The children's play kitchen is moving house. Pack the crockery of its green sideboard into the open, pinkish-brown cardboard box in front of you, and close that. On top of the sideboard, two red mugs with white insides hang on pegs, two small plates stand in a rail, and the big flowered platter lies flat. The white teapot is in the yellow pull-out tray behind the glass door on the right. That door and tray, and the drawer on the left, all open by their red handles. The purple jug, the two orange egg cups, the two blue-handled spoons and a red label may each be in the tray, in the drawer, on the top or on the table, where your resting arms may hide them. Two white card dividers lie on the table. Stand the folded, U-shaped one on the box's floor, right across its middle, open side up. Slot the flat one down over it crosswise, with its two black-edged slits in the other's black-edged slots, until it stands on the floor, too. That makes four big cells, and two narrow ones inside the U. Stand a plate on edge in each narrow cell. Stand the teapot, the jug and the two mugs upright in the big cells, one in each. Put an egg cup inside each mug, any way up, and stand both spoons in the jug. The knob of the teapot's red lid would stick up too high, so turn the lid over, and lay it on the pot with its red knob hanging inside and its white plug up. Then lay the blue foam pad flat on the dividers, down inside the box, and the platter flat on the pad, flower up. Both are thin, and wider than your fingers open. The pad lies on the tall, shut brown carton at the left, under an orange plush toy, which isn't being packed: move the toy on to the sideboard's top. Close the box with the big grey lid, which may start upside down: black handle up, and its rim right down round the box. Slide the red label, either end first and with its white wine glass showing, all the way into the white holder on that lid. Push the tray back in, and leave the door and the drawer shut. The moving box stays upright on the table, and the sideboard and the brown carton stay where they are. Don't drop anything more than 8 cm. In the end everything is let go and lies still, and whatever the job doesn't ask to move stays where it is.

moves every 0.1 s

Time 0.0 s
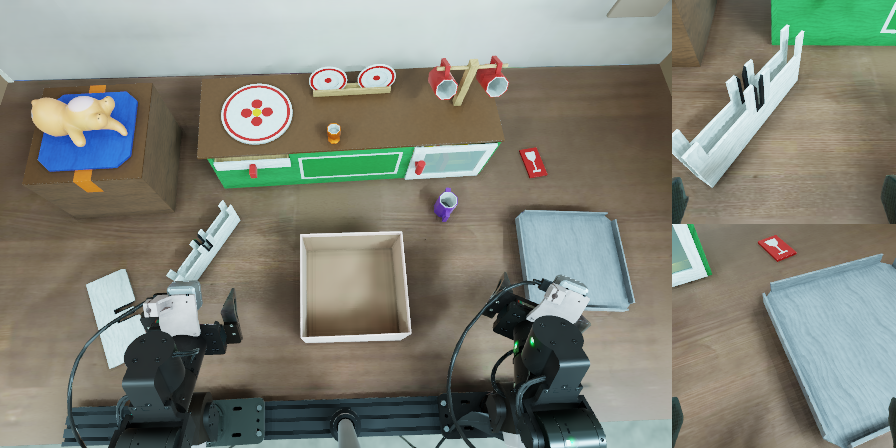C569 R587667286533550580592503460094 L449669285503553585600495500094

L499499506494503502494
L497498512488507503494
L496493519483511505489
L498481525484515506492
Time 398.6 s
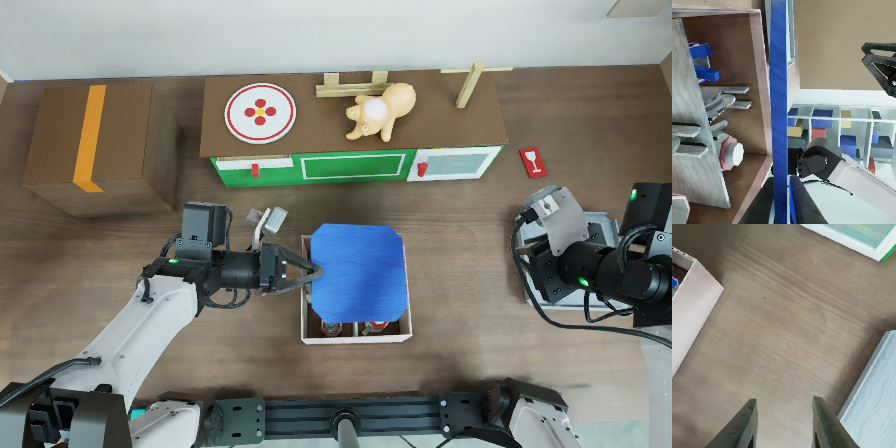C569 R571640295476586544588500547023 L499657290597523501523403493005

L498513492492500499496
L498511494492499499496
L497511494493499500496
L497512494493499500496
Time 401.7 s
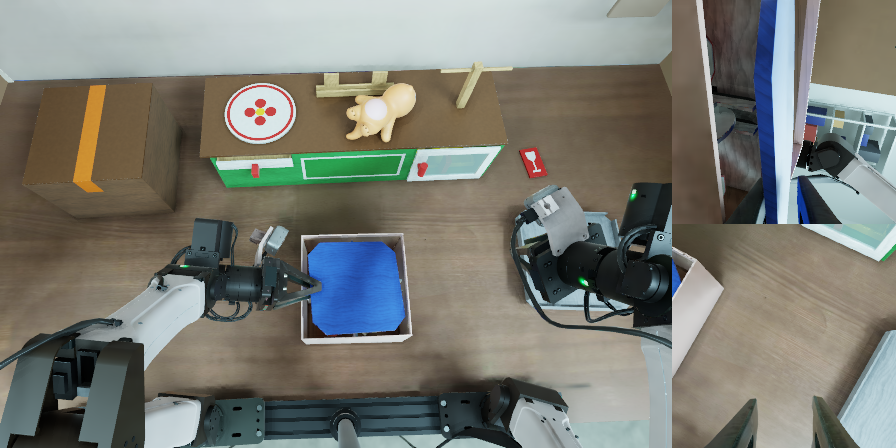C569 R571640295476586544588500547023 L498668285596527498527404507012

L500496509507500520505
L500496510508500522511
L498497510507500522507
L496499509507500523500
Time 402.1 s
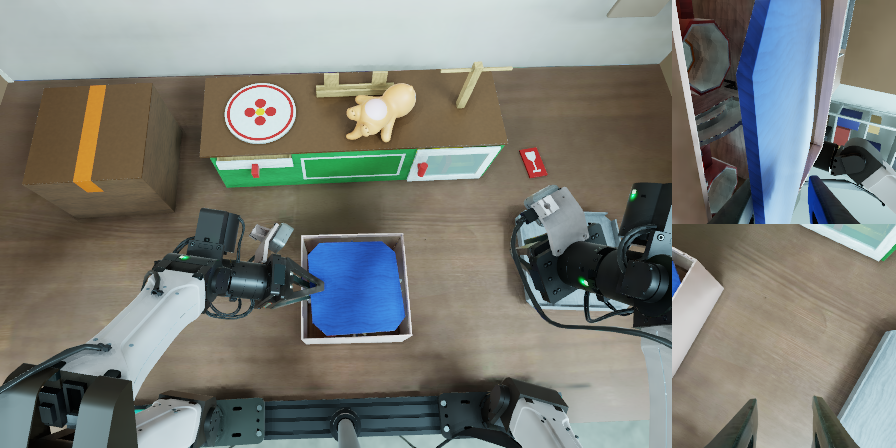C569 R571640295476586544588500547023 L498668285590544497544410506023

L494499510507500523500
L493499509507500523500
L492499510507500523500
L485486510508498520500
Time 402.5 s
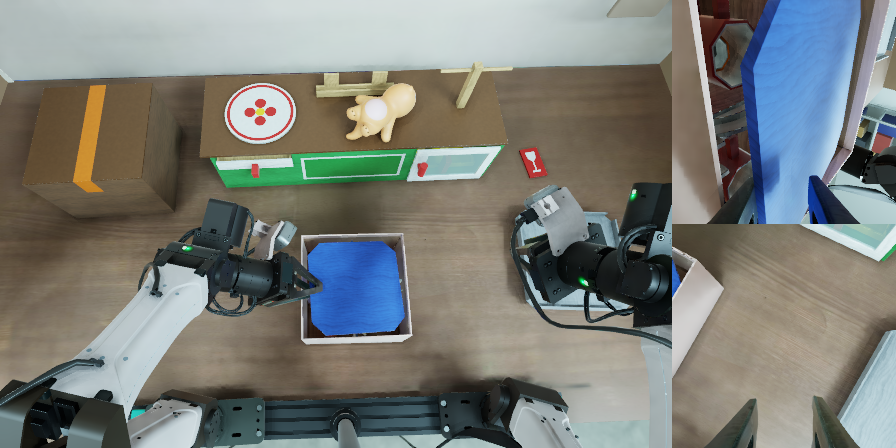C569 R571640295476586544588500547023 L496669285579561495561421505023

L478474512508497518500
L477467524515496518500
L478468536520495520500
L478475542519494520506
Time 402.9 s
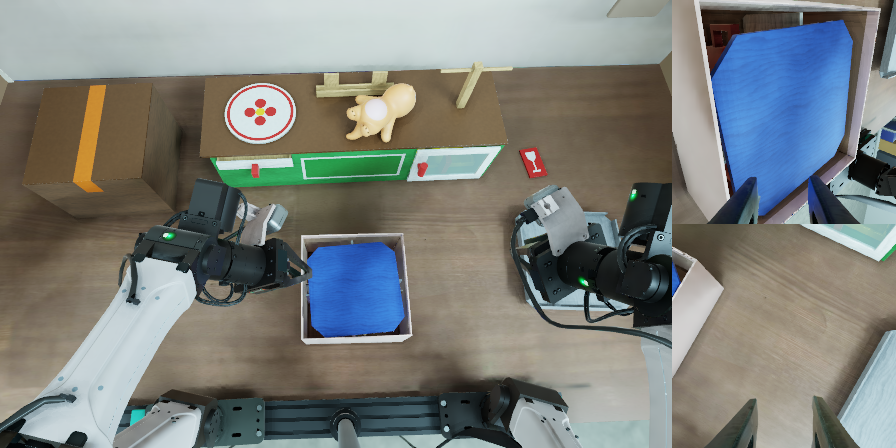C569 R571640295476586544588500547023 L492660291570571504572430499024

L477480544516493519506
L477483545514492518500
L480490535509494515500
L481492535508494514500
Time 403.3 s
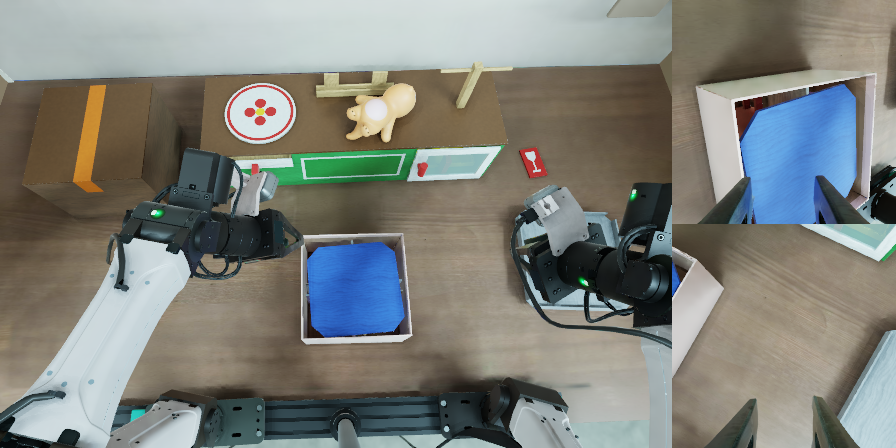C569 R571640295476586544588500547023 L487655303560578517579440495028

L481491540508494513500
L481488546510494514500
L483490536508495512500
L483490537508495512500
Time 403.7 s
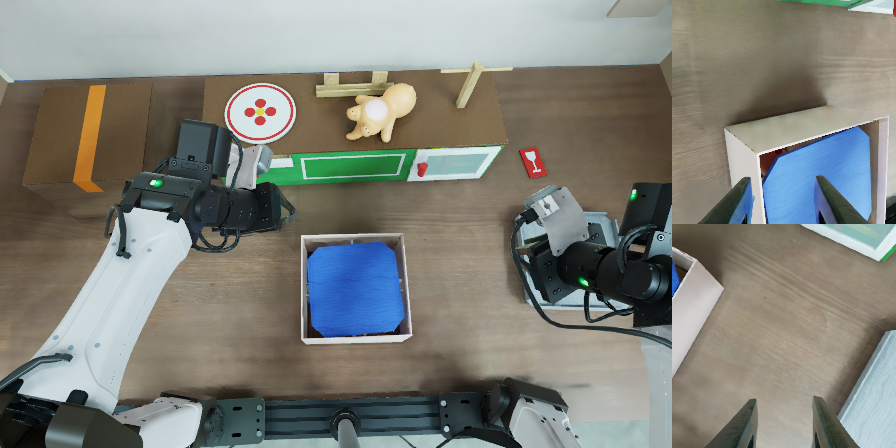C569 R571640295476586544588500547023 L484653314553581523584446494028

L483489542509495512500
L482488548510494512500
L484490537508495511500
L483490538508495511506
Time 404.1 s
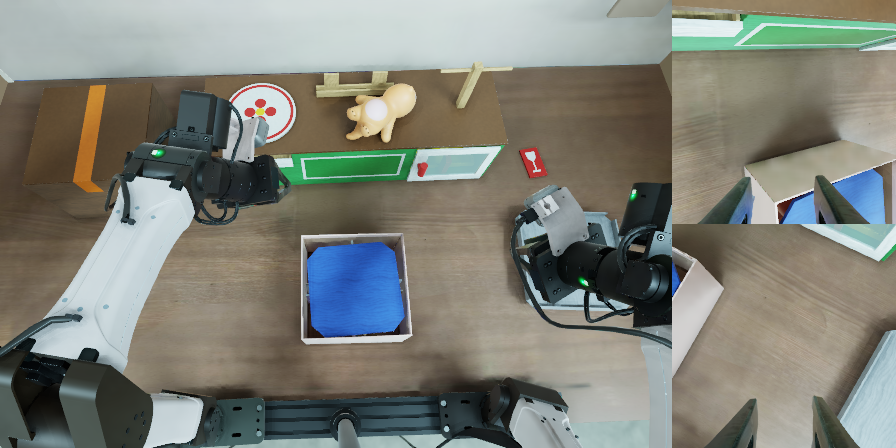C569 R571640295476586544588500547023 L482652326547583530588453493030

L483489543509495511506
L481489548510494512500
L484491537508495511500
L484490538508494511500
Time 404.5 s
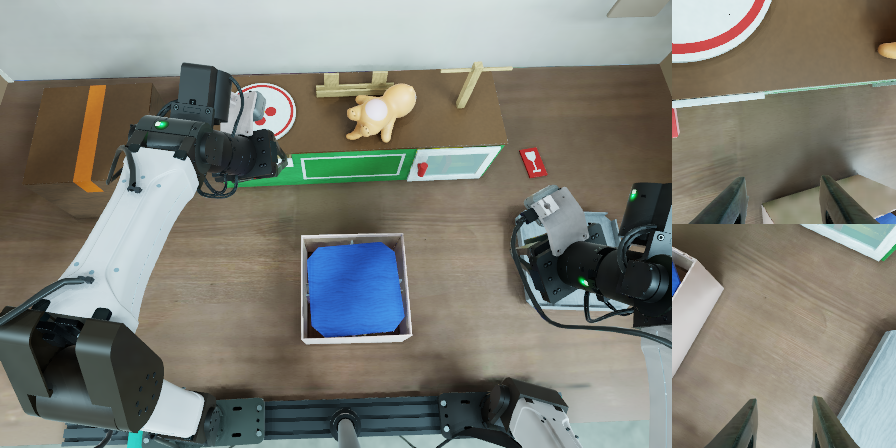C569 R571640295476586544588500547023 L479650337541584536591459493034

L483489543509494511500
L481490549509493512500
L483492538507494511500
L483493538508494511500
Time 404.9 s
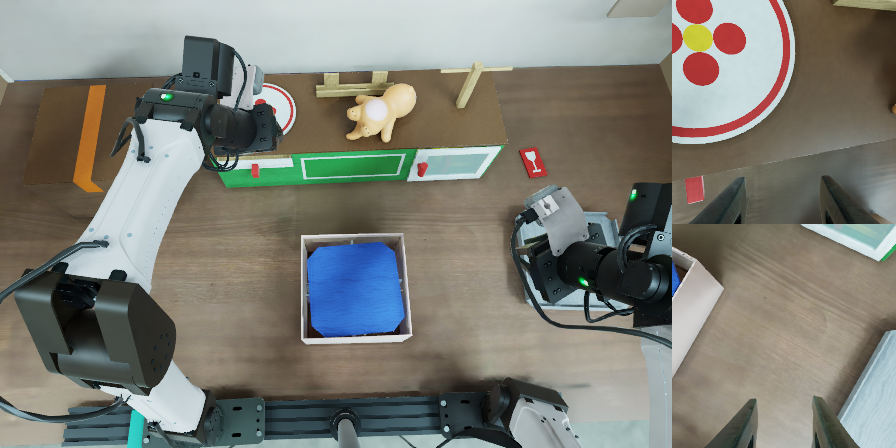C569 R571640295476586544588500547023 L477650349535584542593465493034

L483492542509494512500
L481492548510493513500
L482494537508493511500
L483496537509493512505
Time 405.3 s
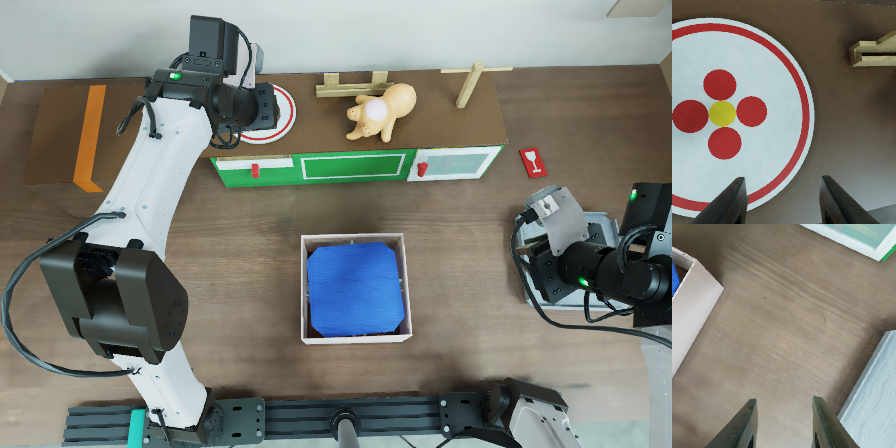C569 R571640295476586544588500547023 L475650361528583549596472493035

L484495542510493513505
L484496548511493514500
L486498535508493512500
L487500530508493512500
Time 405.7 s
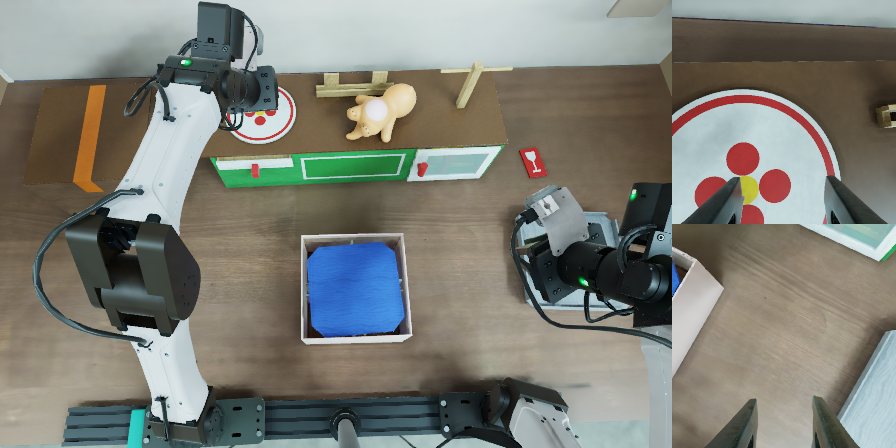C569 R571640295476586544588500547023 L472652373520581556598479494038

L489499529509493512500
L489499530510493513500
L489501525508493512500
L491500520506494511500
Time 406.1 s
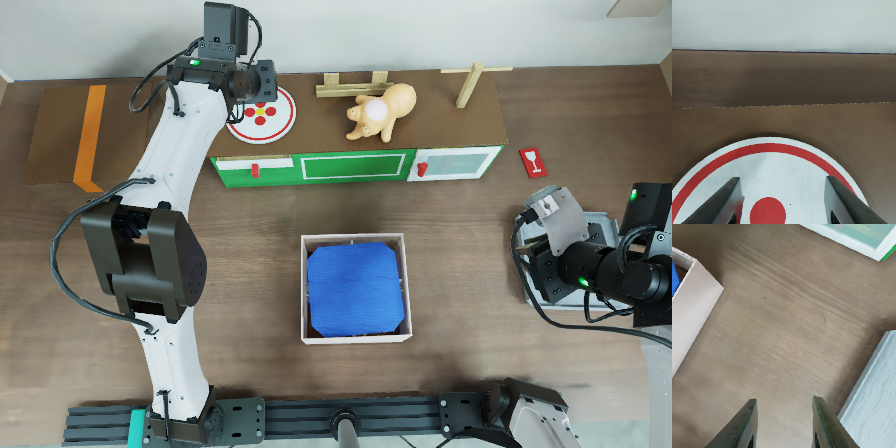C569 R571640295476586544588500547023 L469654381512578562599487497038

L494498516506494510500
L496496514507495509500
L496497512506495508500
L496502509504495508500
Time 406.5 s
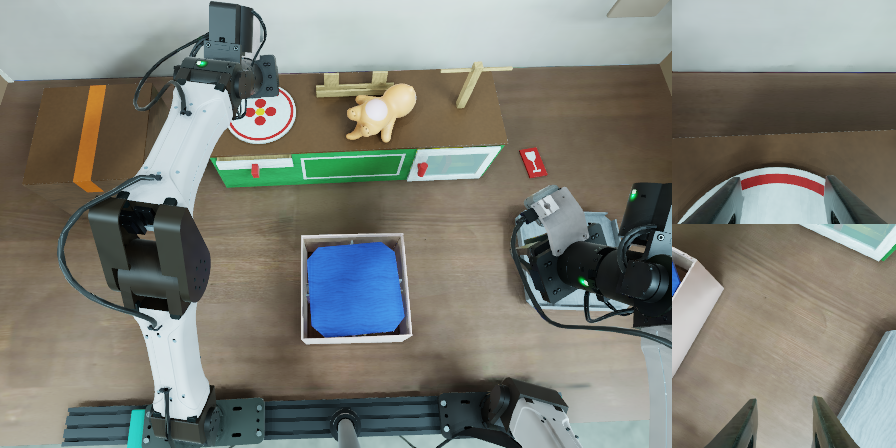C569 R571640295476586544588500547023 L469653385508574567600492498038

L496507508503494508500
L496509508503495508500
L497509504501495507500
L497509500499496506500
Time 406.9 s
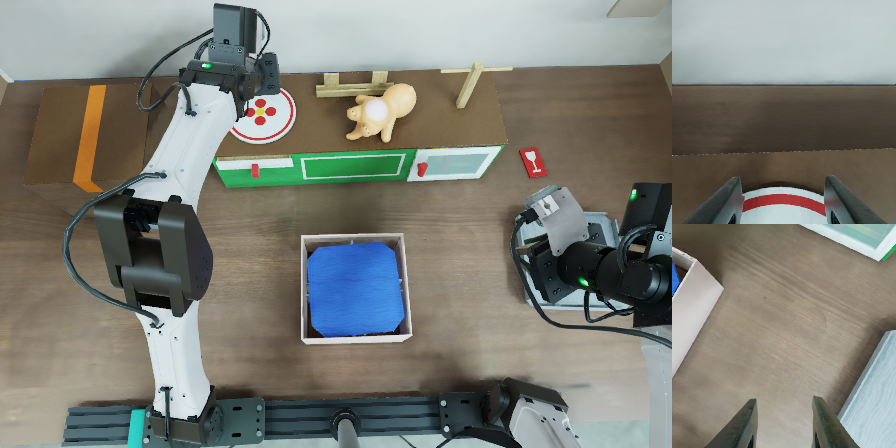C569 R571640295476586544588500547023 L468654387504571570600494499038

L497508500499496505500
L498507500499496505500
L498507499499496505500
L498507499499496505500
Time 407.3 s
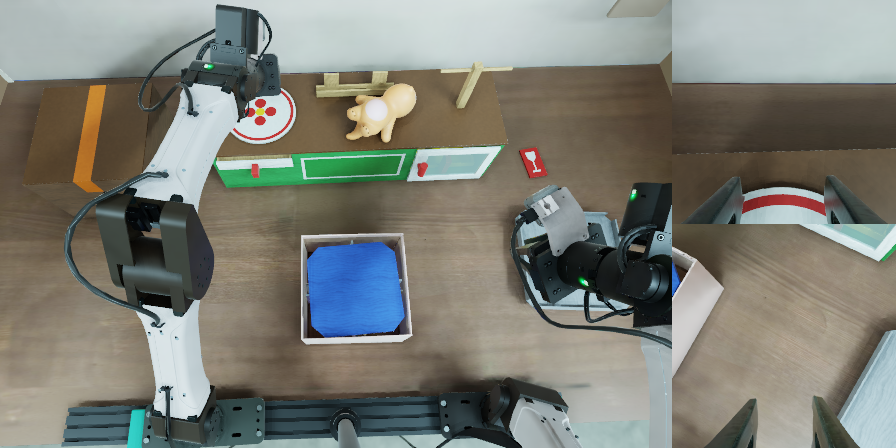C569 R571640295476586544588500547023 L468655387503572570600496500038

L498505499499497504500
L497504500500497503500
L497502500
L498501500
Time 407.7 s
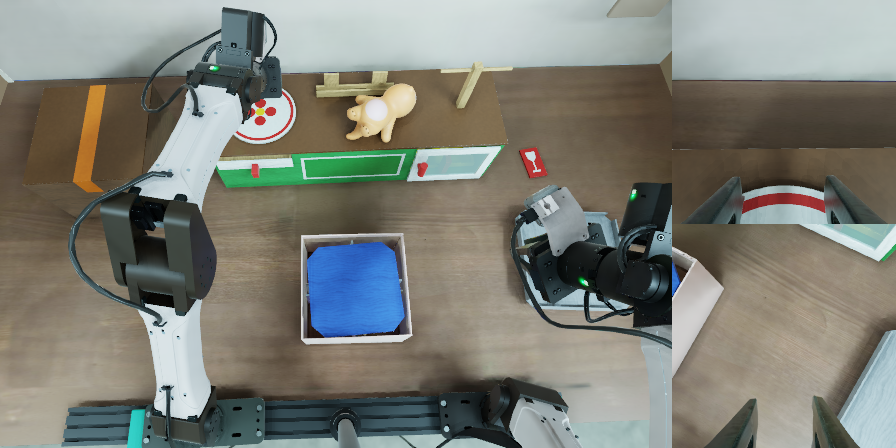C569 R571640295476586544588500547023 L467656387498572569600500503038

hold
hold
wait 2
L497502508500500498500
L492504517
